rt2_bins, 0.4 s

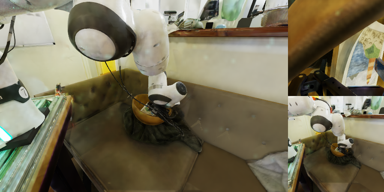R 580 208 118, -9 64 -77, -68 53 52, 82. Camera 285 -410 609, 29 83 -48, 94 -34 -2

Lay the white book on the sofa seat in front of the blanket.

0 117 126 158 139 136 134 173
